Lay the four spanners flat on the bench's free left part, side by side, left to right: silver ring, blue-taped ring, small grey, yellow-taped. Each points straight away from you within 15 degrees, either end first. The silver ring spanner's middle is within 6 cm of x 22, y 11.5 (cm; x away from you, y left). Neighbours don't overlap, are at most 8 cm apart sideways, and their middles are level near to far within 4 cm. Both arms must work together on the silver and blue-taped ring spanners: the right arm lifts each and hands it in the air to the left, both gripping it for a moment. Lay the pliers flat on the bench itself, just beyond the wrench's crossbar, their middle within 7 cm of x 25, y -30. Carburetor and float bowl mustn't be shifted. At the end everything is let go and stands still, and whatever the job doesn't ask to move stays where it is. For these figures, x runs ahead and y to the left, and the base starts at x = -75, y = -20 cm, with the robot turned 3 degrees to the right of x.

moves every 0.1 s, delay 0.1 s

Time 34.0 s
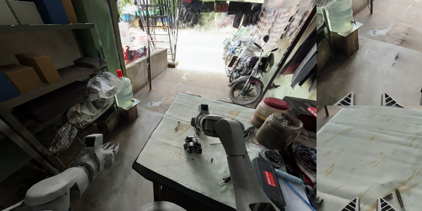C537 R564641394508563577599501489020e558605253 L443624333500558581600500501030e435593188 E500536

R574501498499488498500
R576501499499489498500e585478491
R577501499500489497500e579470489
R579499499500489497500
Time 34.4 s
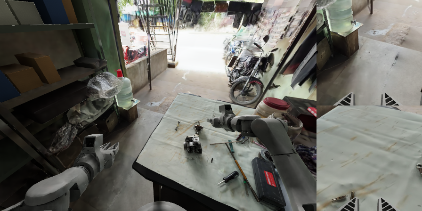C537 R590642395494563577600501507022e588600252 L443624333500558581600500501030e435593188 E500536

R578500498500489498500
R566508499498492497505
R552517499495494497505
R525522501494496498500
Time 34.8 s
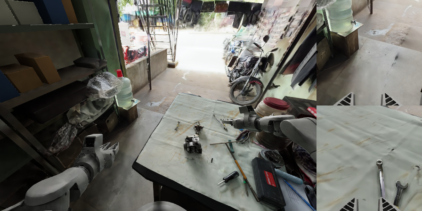C537 R615646394484565574598500521024e607589251 L443624333500558581600500501030e435593188 E500536

R514518504495500497500
R502509504497500499500
R502501502
R502499501
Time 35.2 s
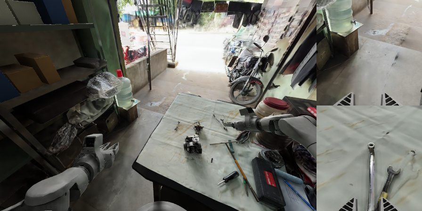C537 R620652394484570570597499523026e608586257 L443624333500558581600500501030e435593188 E500536

hold
hold
hold
hold
